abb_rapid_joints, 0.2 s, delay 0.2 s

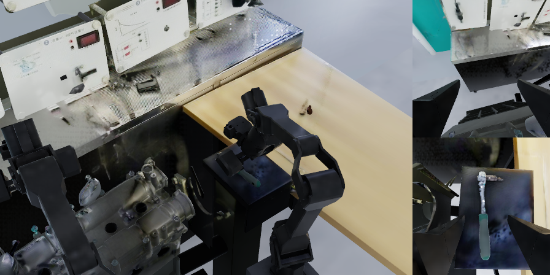R joints -16 73 53 -46 -8 -22, 286 -288 120, 42 3 -91, 13 -99 3, 64. L joints -1 69 74 -44 0 1, 352 227 288, 77 -1 -64, -2 -100 -1, 86. Camera -505 311 1068, 64 -39 -66, -52 -85 0
T_ROB_R: MoveAbsJ [-16.1,73.5,52.8,-45.7,-8.0,-22.4], vmax, fine, tool0;
T_ROB_R: g_MoveTo 63.9;
T_ROB_L: MoveAbsJ [-0.6,69.2,73.8,-43.9,0.3,0.8], vmax, fine, tool0;
T_ROB_L: g_MoveTo 85.9;

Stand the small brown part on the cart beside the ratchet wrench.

T_ROB_R: MoveAbsJ [-16.6,73.9,56.6,-49.2,-8.3,-23.0], vmax, fine, tool0;
T_ROB_R: g_MoveTo 59.9;
T_ROB_L: g_MoveTo 86.0;
